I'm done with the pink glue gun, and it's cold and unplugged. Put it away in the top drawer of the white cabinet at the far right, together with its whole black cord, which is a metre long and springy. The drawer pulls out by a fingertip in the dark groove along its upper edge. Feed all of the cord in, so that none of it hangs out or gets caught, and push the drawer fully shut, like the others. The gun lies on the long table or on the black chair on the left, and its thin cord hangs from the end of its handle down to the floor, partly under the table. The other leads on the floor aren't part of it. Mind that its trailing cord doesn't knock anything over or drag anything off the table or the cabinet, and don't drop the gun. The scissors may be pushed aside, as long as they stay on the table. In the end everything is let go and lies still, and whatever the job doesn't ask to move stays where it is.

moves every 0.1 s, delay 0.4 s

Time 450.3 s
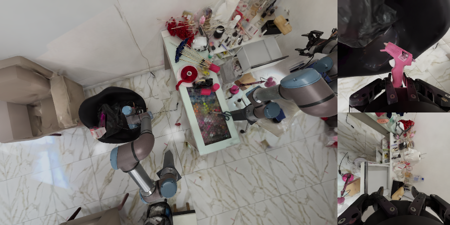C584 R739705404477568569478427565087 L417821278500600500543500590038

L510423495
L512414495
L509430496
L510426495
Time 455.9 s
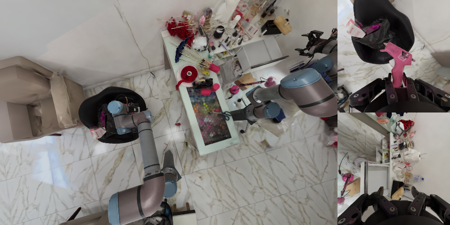C584 R739705404477568569478427565087 L427746273500600500543500590038

hold
hold
hold
hold
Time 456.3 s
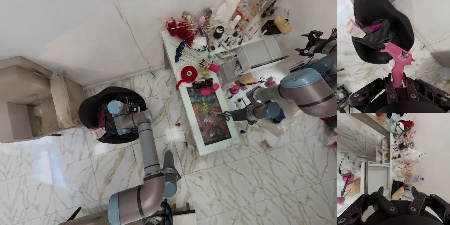C584 R739705404477568569478427565087 L427746273500600500543500590038

hold
hold
hold
hold
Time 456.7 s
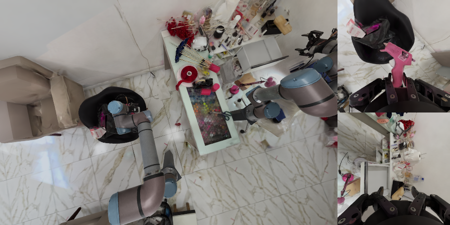C584 R739705404477568569478427565087 L427746273500600500543500590038

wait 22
L502501501500501500490
L509502503500505500490
L520504507500511500490
L533506511500518500490
L548508515500526500490
L563509518500534500490
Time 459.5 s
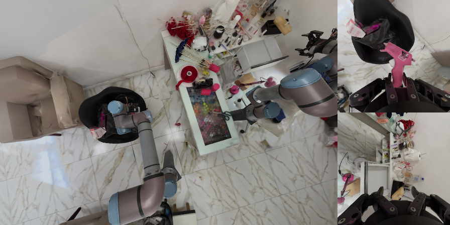C584 R739705404477568569478427565087 L428746273500600500544500590038

L577510520500541500490
L590512520500548500490
L601514519500554500490
L611515515500559500490
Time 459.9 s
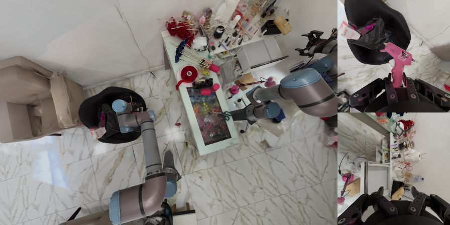C584 R739705404477568569478427565087 L438748277500600500561500579038

L619516511500563500490
L625517504500567500490
L629518497500570500490
L599514495500554500490
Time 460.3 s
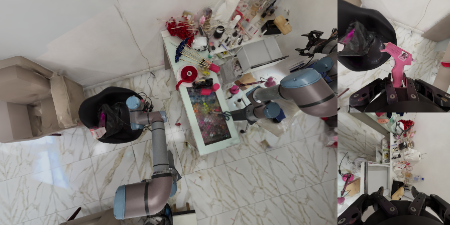C584 R739705404477568569478427565087 L461752282500600499588500547038

L601514490500555500490
L602514484501557500490
L611516477501563500490
L617517469501568499490
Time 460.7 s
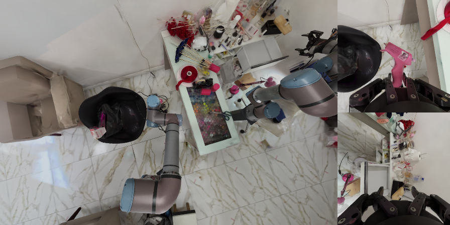C584 R739705404477568569478427565087 L487756283500600499600500500038

L618517462500571499490
L614517456500570500490
L608516452500569500490
L599515449500566500490
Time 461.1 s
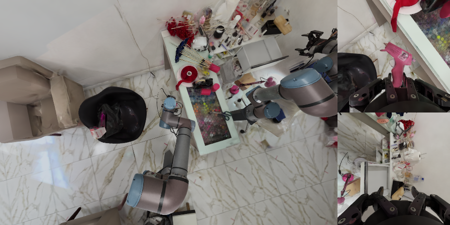C584 R739705404477568569478427565087 L512760280499600499589500454038

L590514448500562500490
L580513448500557499490
L570512451500551499490
L560510455500545499490
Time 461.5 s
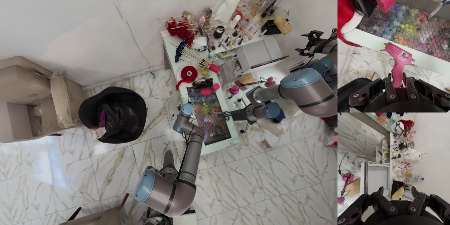C584 R739705404477568569478427565087 L539764271499600499548500413038

L549508460500538499490
L538506468500531500490
L527504476500522500490
L517502485501514500490
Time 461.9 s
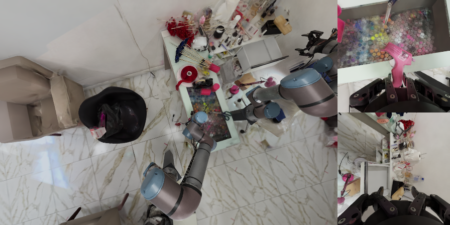C584 R739705404477568569478427565087 L558767259499600499504499400038

L510501491501508500490
L505500496501504500490
L502500498
hold
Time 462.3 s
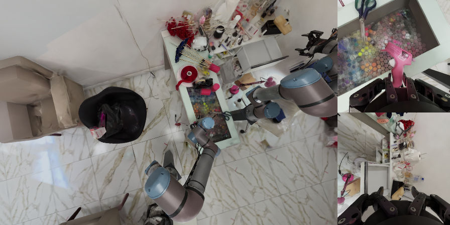C584 R739705404477568569478427565087 L567769252499600499479499402038

hold
hold
hold
hold
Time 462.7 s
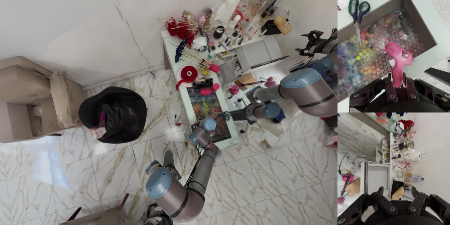C584 R739705404477568569478427565087 L568769251499600500477500403038

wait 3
L500502500
L500503500
L500504500
L500505500
L500506500
L500506500
L500506500
L500506500
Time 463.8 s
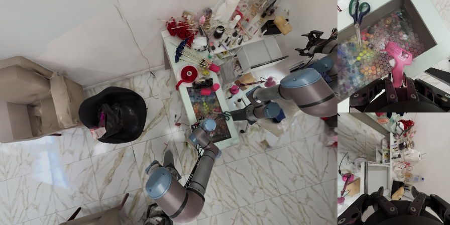C584 R739705404477568569478427565087 L568769251500600501476500403037

L499506500
L499506499
L499506499
L499506499
